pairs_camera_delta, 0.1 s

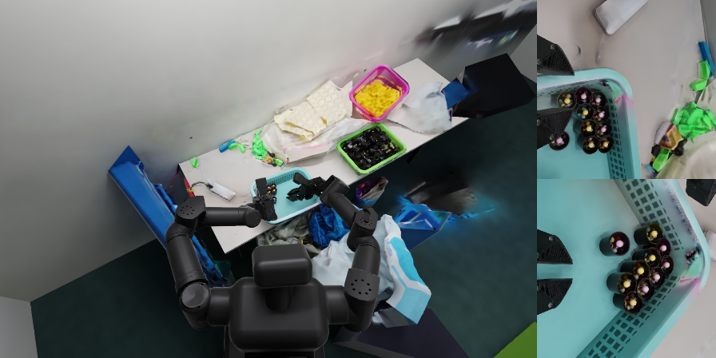R 115 88 1517, -60 27 76, 25 -83 49, 17. L -40 93 1412, -16 -13 98, 97 -22 13, 37. Camera 1388, 0 -51 -86

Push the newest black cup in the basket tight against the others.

R: position x=-24 y=+19 z=-5 rotation rx=-0.3 ry=-0.2 rz=-0.1 grip=-1 | L: position x=-34 y=+14 z=-6 rotation rx=+0.0 ry=-1.6 rz=-2.5 grip=+1
